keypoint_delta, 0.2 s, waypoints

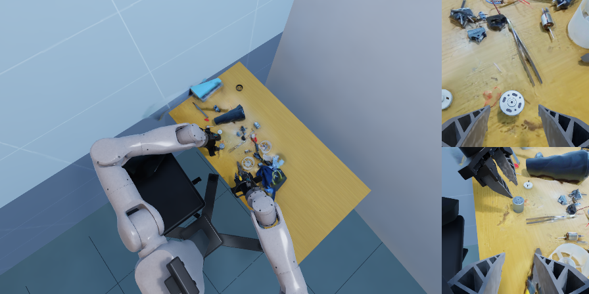R 77 983 158, -30 67 68, 91 0 41, 24. L -19 1071 320, 51 86 11, 21 0 -98, 42. Camera 1136, -1 96 28, 100 1 0

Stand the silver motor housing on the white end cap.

R500500500504500502496500498 L506522503498502495497502504
